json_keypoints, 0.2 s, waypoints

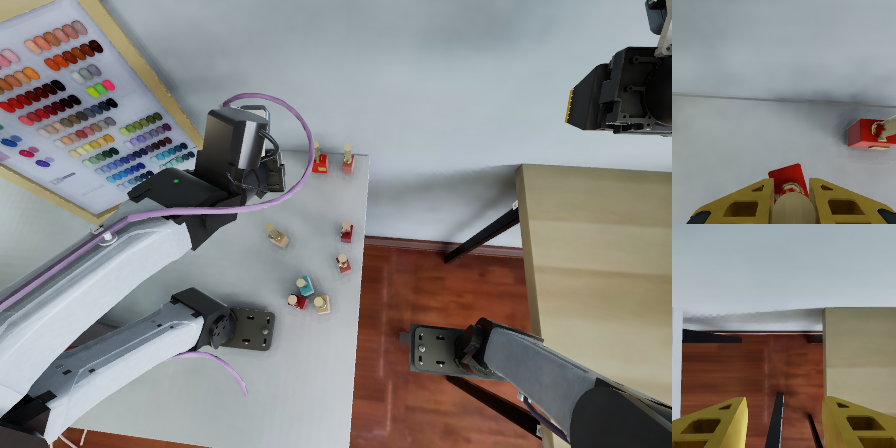R 281 -274 311, 48 1 -88, 1 -100 -1, 34. L 297 164 124, 69 4 -73, 7 -100 1, 13. Camera 29 -21 606, 31 9 -95, 10 -99 -6
{"right": {"points": [223.7, -275.9, 416.2, 281.0, -247.5, 311.2, 281.8, -301.1, 310.8]}, "left": {"points": [214.9, 158.7, 211.0, 298.3, 147.2, 123.9, 296.1, 180.4, 123.7]}}

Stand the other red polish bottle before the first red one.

{"right": {"points": [223.7, -275.9, 416.4, 281.1, -247.1, 311.4, 281.9, -301.4, 311.0]}, "left": {"points": [217.6, 117.6, 218.4, 301.2, 121.4, 131.9, 298.0, 141.2, 131.9]}}
